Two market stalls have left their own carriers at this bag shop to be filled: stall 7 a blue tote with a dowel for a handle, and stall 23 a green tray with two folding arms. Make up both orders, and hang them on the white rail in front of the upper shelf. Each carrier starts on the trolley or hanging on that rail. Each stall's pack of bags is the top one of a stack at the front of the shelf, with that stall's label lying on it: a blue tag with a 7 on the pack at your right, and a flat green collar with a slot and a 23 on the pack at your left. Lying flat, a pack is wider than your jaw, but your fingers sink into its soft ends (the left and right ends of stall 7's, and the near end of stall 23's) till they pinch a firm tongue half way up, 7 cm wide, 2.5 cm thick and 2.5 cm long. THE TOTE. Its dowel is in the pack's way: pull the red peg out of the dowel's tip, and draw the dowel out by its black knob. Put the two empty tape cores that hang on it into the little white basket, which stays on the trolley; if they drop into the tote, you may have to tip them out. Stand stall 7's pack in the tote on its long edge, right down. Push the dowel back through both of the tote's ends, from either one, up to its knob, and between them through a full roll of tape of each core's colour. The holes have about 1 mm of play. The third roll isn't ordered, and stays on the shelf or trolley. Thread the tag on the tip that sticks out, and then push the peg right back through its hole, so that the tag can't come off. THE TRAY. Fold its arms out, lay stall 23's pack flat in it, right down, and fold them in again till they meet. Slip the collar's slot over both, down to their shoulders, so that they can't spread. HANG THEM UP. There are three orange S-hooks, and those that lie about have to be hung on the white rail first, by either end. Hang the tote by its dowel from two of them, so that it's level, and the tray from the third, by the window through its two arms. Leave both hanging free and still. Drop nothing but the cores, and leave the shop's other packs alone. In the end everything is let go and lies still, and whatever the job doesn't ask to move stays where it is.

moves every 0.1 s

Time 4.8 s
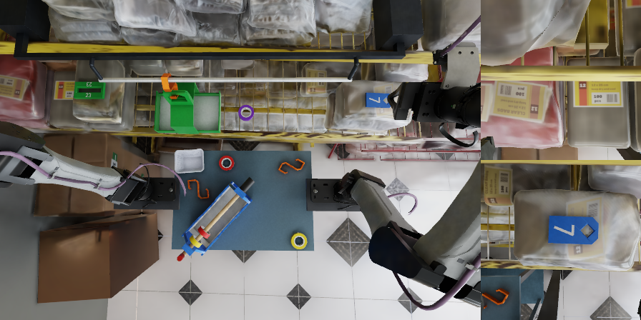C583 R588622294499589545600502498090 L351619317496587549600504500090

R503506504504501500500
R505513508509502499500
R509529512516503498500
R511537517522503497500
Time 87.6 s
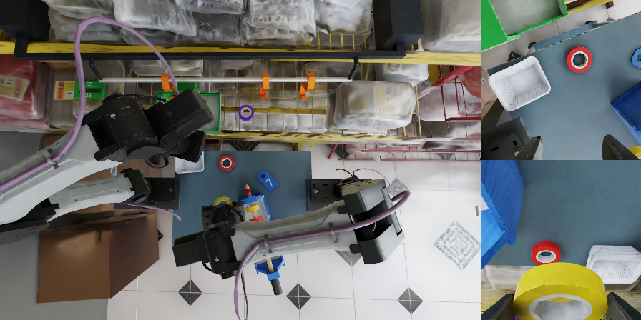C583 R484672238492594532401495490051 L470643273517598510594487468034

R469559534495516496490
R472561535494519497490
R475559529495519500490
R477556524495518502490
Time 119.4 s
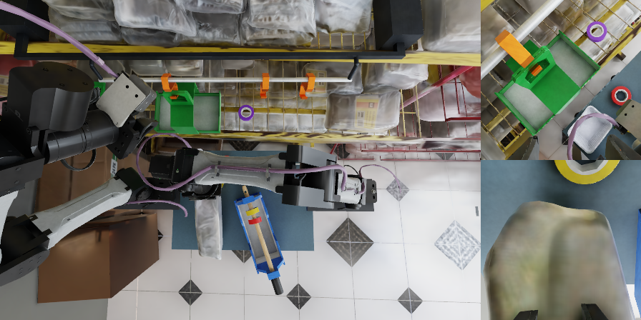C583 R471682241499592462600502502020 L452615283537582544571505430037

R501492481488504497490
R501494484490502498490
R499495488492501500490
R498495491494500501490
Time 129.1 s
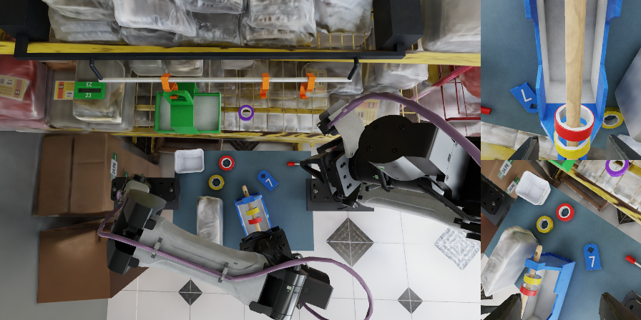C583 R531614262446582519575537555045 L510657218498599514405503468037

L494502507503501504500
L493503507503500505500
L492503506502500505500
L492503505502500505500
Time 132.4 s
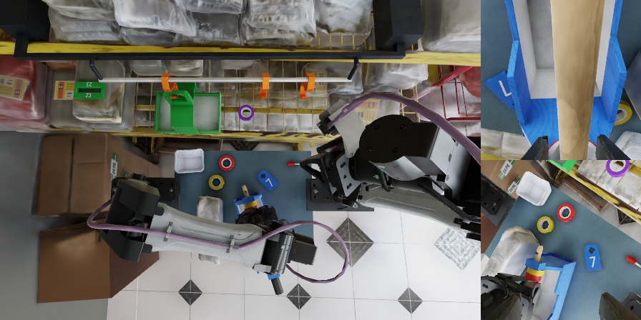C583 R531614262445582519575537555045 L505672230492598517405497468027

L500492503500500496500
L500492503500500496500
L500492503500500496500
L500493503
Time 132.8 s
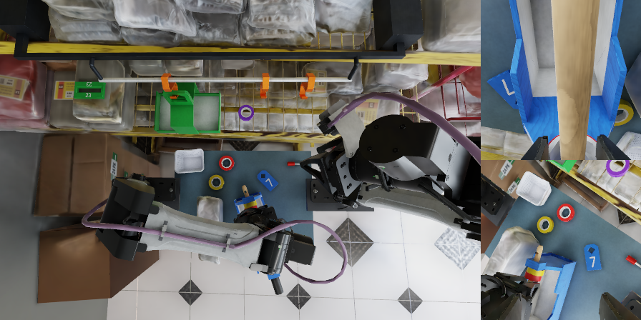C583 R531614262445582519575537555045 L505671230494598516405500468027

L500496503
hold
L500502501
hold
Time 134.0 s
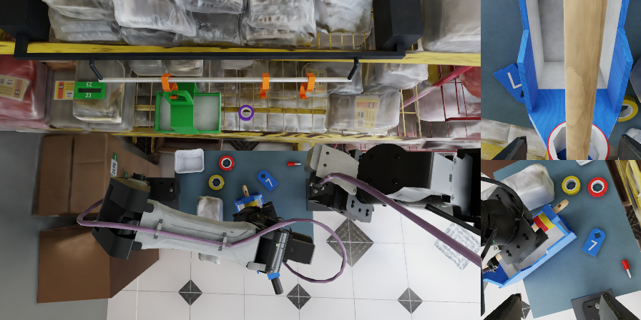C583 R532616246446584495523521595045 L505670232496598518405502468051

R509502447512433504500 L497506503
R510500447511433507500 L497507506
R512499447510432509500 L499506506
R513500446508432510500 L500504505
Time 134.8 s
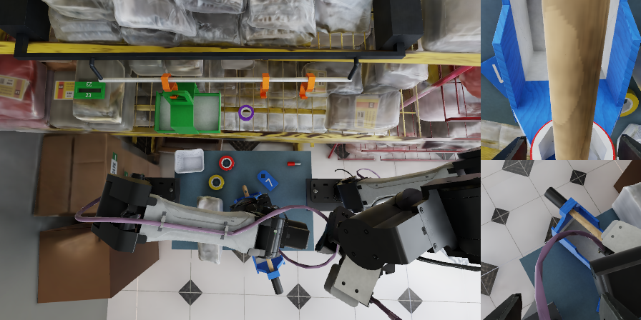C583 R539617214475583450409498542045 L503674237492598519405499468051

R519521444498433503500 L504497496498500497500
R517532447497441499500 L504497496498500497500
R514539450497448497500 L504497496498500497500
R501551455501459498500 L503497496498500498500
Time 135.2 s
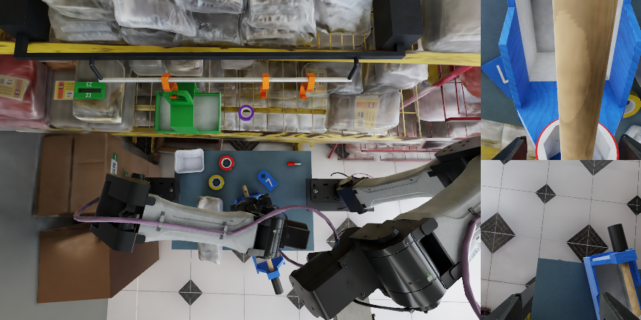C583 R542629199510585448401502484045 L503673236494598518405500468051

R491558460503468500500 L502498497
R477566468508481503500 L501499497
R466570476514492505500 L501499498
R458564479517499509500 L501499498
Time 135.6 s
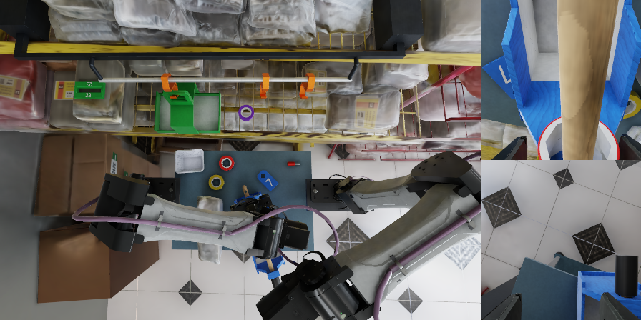C583 R535649189520590460406505465045 L504673236495598518405501468051

R454556478518502510500 L501499498
R461542482515503509500
R468529485511504508500
R480512490506503507500
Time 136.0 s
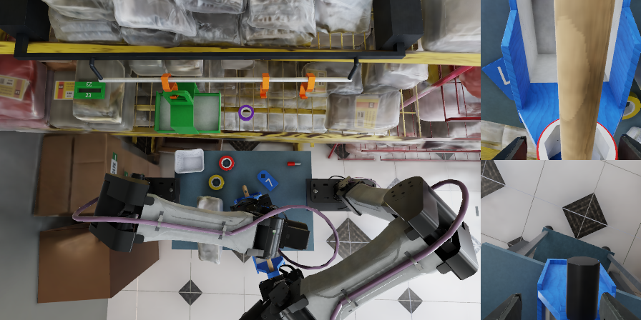C583 R524663184512596474406503467045 L503673236494598517405500468051

R490504494503502504500
R497501497
R501502498
R502502498
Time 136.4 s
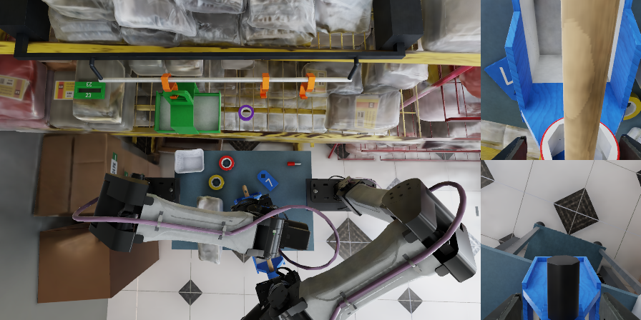C583 R521663184508596474405500468045 L504673236495598517405501468051

R503502498
R503502499
R503502500
R502501501
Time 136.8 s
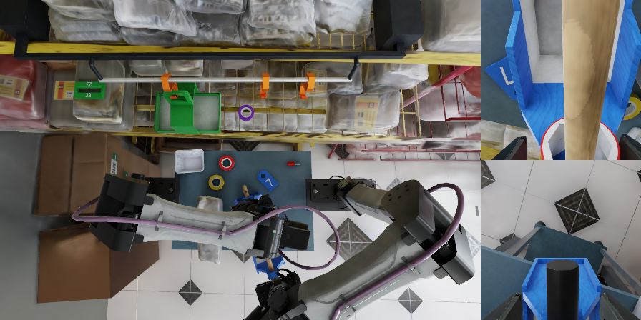C583 R522663183509596475405500468045 L504673236495598517405501468051

R502501501
R502500501
R502500501
hold
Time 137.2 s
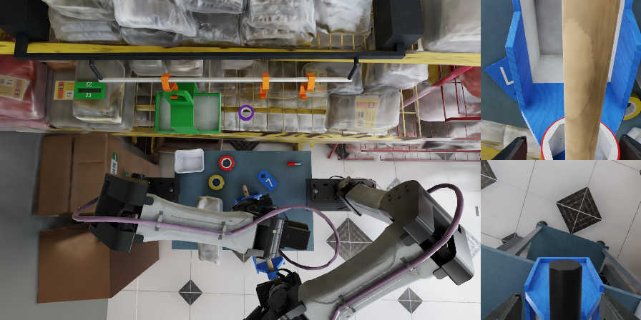C583 R522664183509597476405501468045 L504673236495598517405501468051

hold
hold
L499501500500500500460
L499501500500500500460
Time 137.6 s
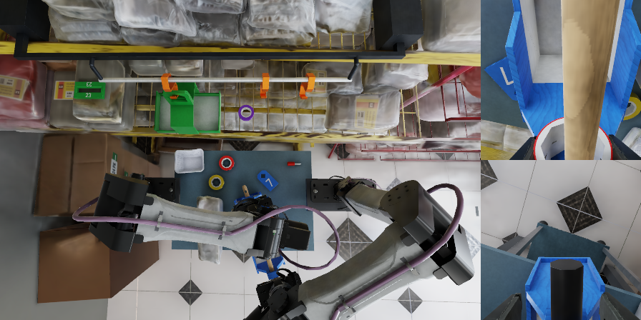C583 R522664183510597476405502468045 L504673236495598517405501468036

L499501500500500500465
L499501500500500500465
L499501501500500500465
hold
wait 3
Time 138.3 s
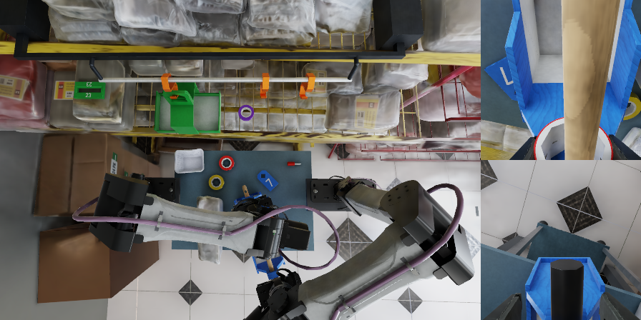C583 R522664183510597476405502468045 L504673236495598517405501468036

hold
hold
hold
hold
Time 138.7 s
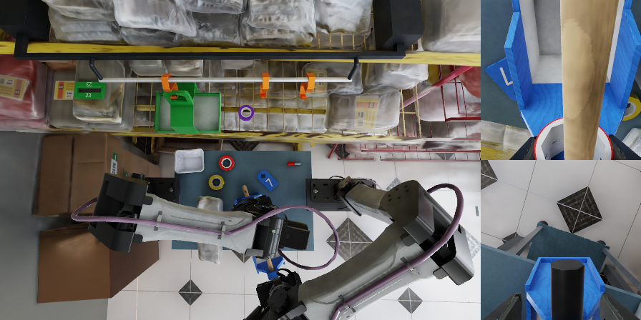C583 R522664183510597476405502468045 L504673236495598517405501468036

hold
R499505499
R499509497
R498514496499500500500
R499519496
R500522498
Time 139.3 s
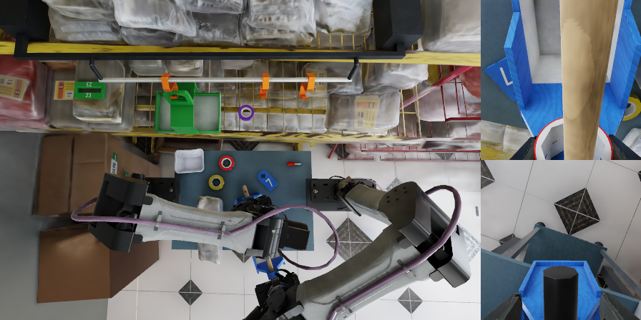C583 R521666182509596475405500468045 L504673236495598517405501468036

R501522499
R501516499
R501511499
R502507499
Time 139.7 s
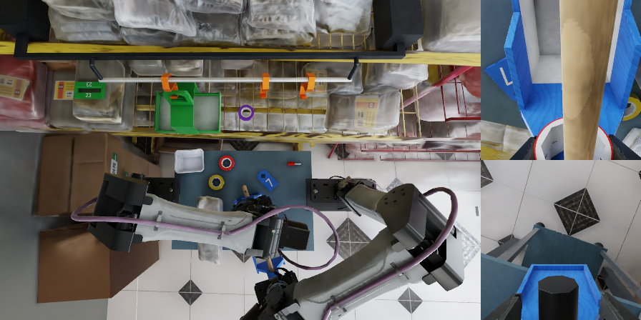C583 R521669182509596475405500468045 L504673236495598517405501468036

R502507501
R503507501
R503507502
R503506502
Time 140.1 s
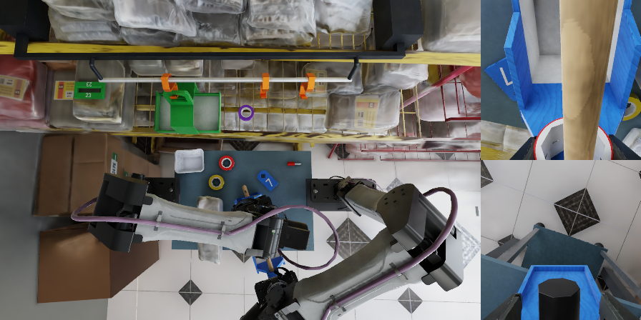C583 R521670182509596475405500468045 L504673236495598517405501468036

R502504501
R501502500
hold
hold
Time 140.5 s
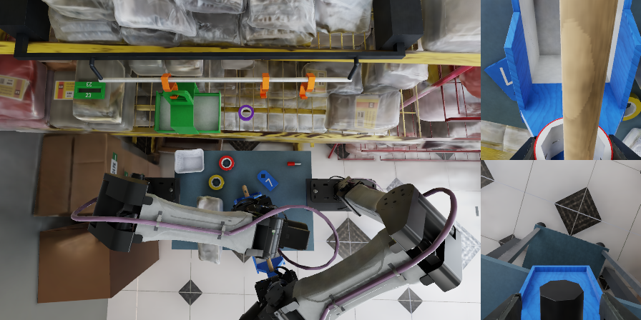C583 R522671182509596475405501468045 L504673236495598517405501468036

hold
R501500500499500500495
R501500500499500500495
R500499500499500500494
R499498499499500500494
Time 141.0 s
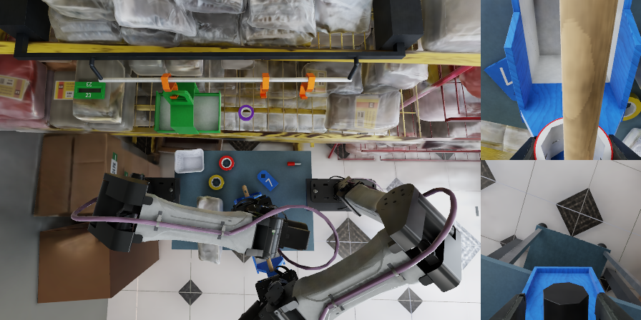C583 R522671182510596475405502468039 L504673236495598517405501468036

R499498499499500501494
R499498499499500501494
R499498500500500501494
R499498500500500500494
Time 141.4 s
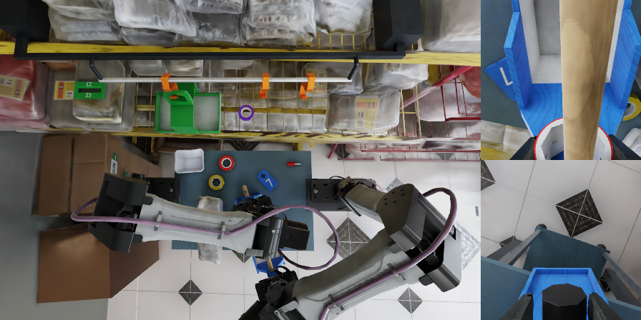C583 R522671182510596475405501468030 L504673236495598517405501468036

R499498501500500500494
R499498500500500500494
R500498500500500500494
R500498500500499500494
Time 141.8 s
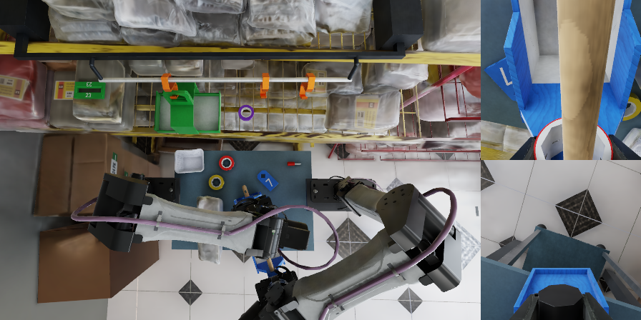C583 R522671182510596474405501468023 L504673236495598517405501468036

R500498501500500500494
R500498500500500500495
R501498500500500500495
R500498500500500500507
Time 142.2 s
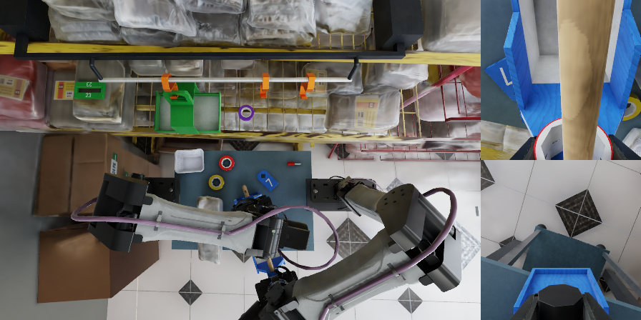C583 R522671182510596474405501468023 L504673236495598517405501468036

hold
hold
hold
R503499491
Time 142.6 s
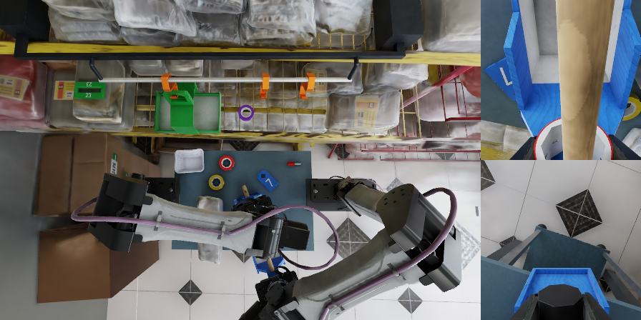C583 R522671182510596475405501468023 L504673236495598517405501468036

R506499483
R508499474
R510500465
R511499457496501499500
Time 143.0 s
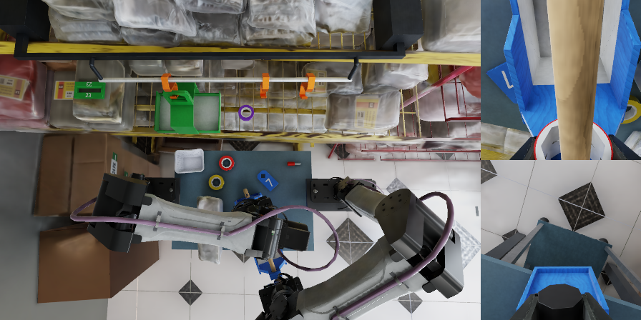C583 R524671179509598480406502467023 L504673235496599516405501468036

R511500454495501499500 L498500502
R511500453494502499500 L498500502
R511500451493502499500 L498500503
R511500452493502499500 L498500503
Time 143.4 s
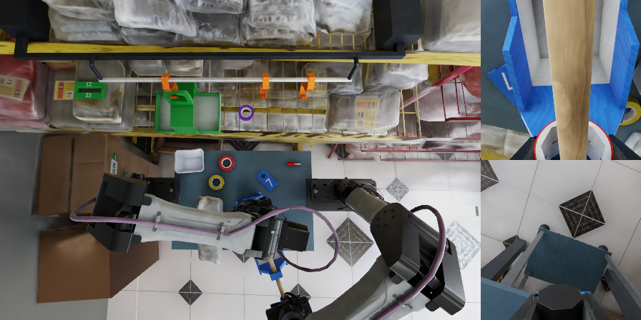C583 R529670167510597479406502466023 L504673235496599515405501468036

R509501455494502499500 L498500503
R507504461497503500500 L499500503
R506507463498503500500 L500500502
R507507464
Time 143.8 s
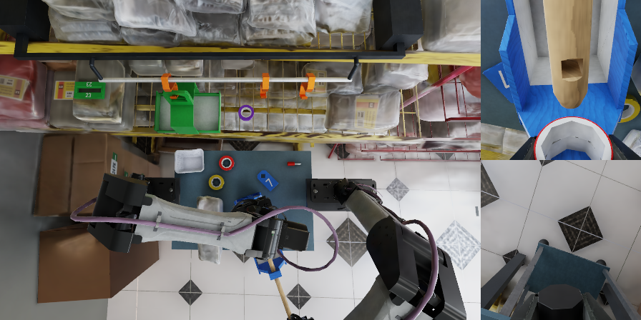C583 R532669156511596476406502466023 L503673235495599516405500469036

R507508465
R507507465 L501499501
R506508465 L502499501
R506508466 L502499501
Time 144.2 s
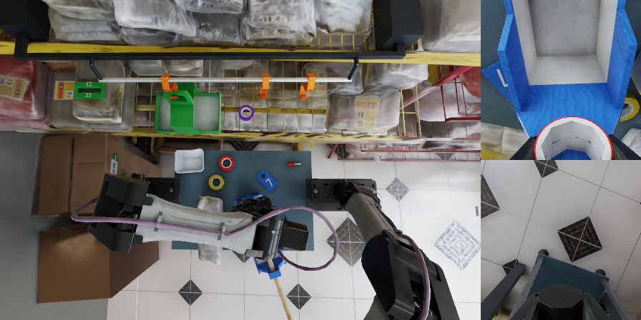C583 R535668145511596474406502467023 L503673235494598517405500468036

R506509468 L502499500
R506509468502502502500 L502499500
R507510469502502502500 L502499499
R507510469502502502500 L502499499
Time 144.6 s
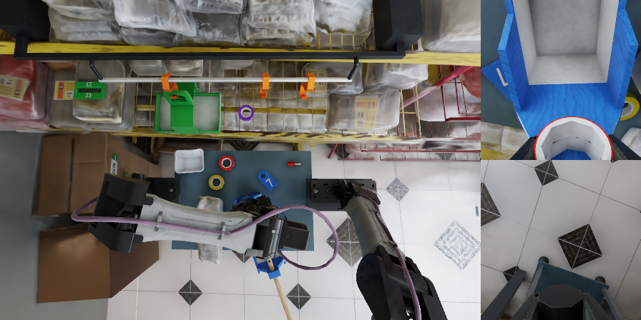C583 R539668134512596474406502466023 L503673236494598517405500468036

R507511471502502502500 L502499499
R505510472502502502500 L502499499
R504511475502502502500 L502499499
R501512485502502502500 L502499499
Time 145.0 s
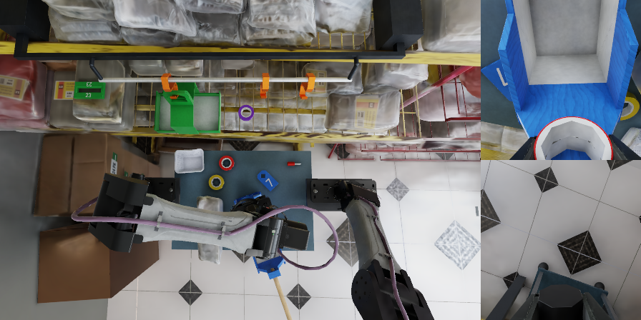C583 R541668125511596473406502466023 L503673236494598517405500468036

R499512493502502502500 L502499499
R497512498502502502500 L502499499
R495511497501502502500 L502499499
R496511497
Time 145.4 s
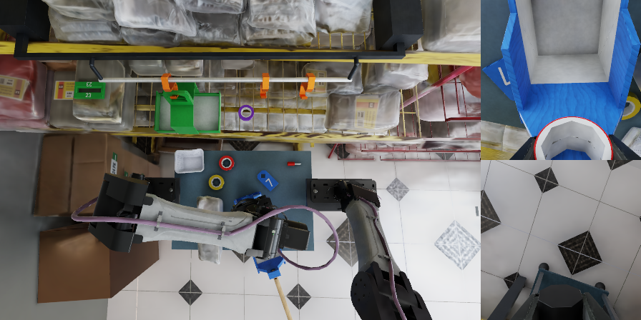C583 R542668125511596474406502467023 L504673236495598517405501468036

R496511497
R496511497
R497510498
R499507498
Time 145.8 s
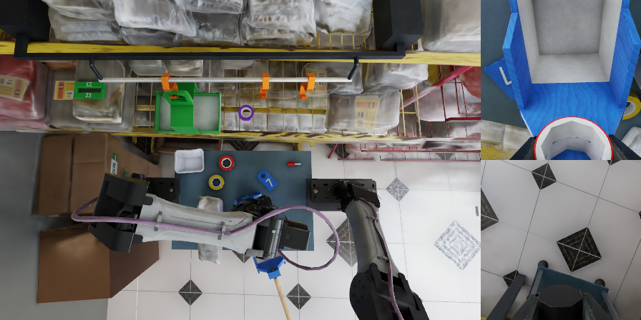C583 R541671125510596475405502468022 L504673236495598517405501468036

R500502498
hold
hold
hold
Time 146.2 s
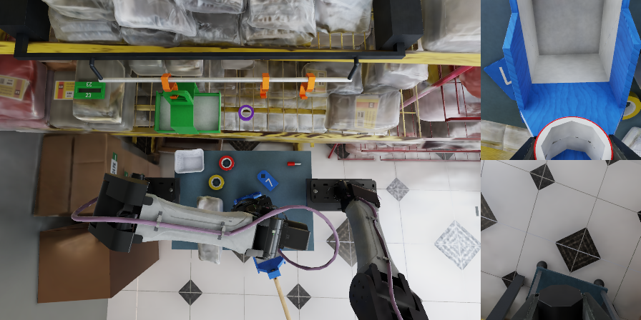C583 R541671124509596475405501469022 L504673236495598517405501468036

hold
hold
hold
L500491497
L500481494
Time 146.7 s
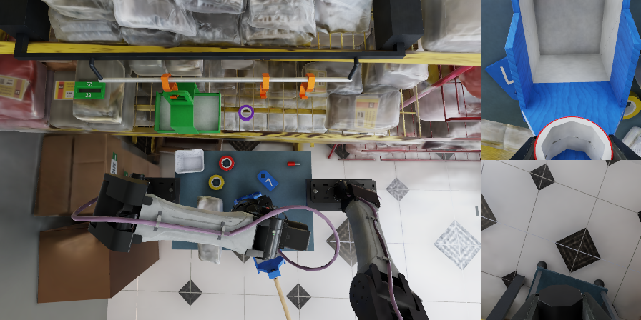C583 R541671124509596475405501469022 L504672236496598517405501468036

L501471491
L499466489
L497468493501496500490
L495473498501494499490
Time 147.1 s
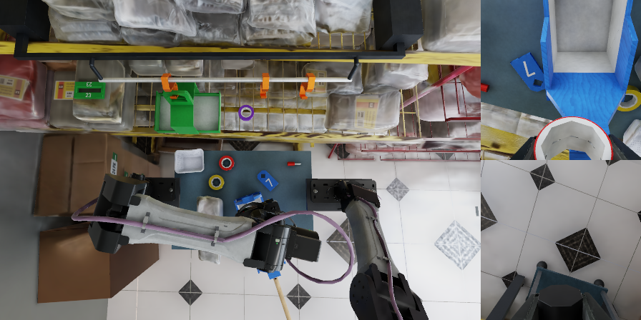C583 R541671124509596475405501469022 L508661234500599516406505467036

L493478513501487496490
L494476525500481491490
L487477533498480492490
L480479538497481494490
